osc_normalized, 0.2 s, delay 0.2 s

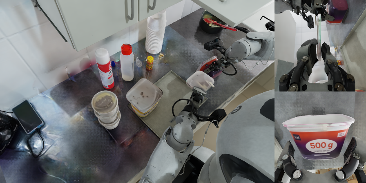R 324 -368 59, 33 -9 -94, -25 -97 0, 119. L 275 -129 147, 29 -95 -10, 0 11 -99, 8. Camera 169 358 820, 37 -37 -85, -69 -72 1

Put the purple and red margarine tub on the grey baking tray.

[0.032, 0.010, 0.156, -0.010, -0.068, 0.153, -0.92, 0.000, 0.000, 0.000, 0.000, 0.000, 0.000, 0.96]
